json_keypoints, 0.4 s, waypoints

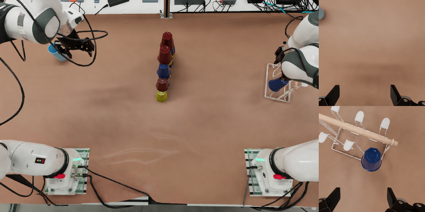R 401 -522 243, 4 -21 -98, -99 -10 -2, 82. L 455 397 299, 0 1 -100, 10 -100 -1, 88. Camera -52 24 1048, 33 2 -94, 0 -100 -2
{"right": {"points": [396.4, -497.7, 360.8, 451.9, -517.3, 244.4, 350.3, -527.5, 242.5]}, "left": {"points": [455.1, 396.5, 419.2, 459.9, 343.4, 298.8, 449.3, 451.1, 299.5]}}

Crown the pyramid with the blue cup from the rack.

{"right": {"points": [388.6, -557.7, 312.9, 445.3, -582.4, 197.9, 342.6, -582.4, 193.2]}, "left": {"points": [455.0, 396.3, 419.2, 459.8, 343.2, 298.9, 449.2, 450.9, 299.6]}}
